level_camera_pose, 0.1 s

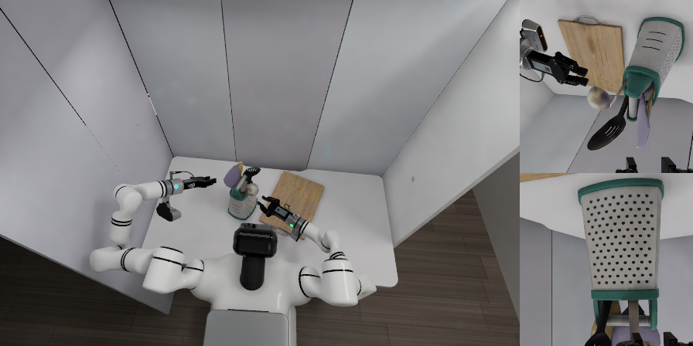R 28 1100 567, -81 6 59, -59 0 -81, 27. L -182 945 580, 66 55 52, -75 43 50, 31. Camera 1324, 1 84 55, 100 -2 0
R507775392419506559441500419027 L455736395566555552425543550031

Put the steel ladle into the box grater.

R513771388420507559441500420028 L454736395566555552425543550032
